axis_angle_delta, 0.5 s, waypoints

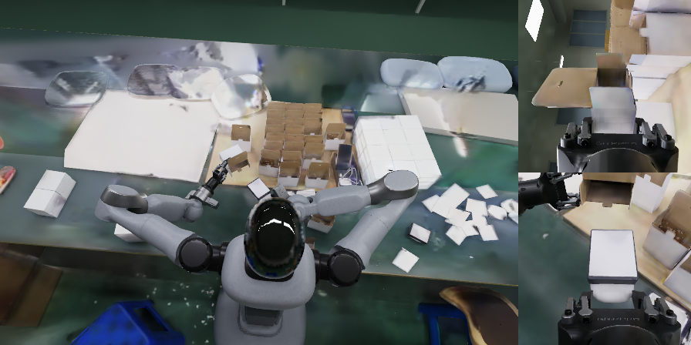R 342 23 177, 45 39 -81, 66 -75 1, 55. L 519 214 186, 89 -46 -1, -3 -3 -100, 52. Camera -184 28 1355, 49 3 -87, 8 -100 1

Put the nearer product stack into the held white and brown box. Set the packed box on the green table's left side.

right position: 3.7 6.3 1.0; rotation: -0.03 0.16 -0.99 6.9; gripper: 1.3
left position: 0.0 0.1 0.0; rotation: 0.89 -0.29 0.36 0.1; gripper: 4.7
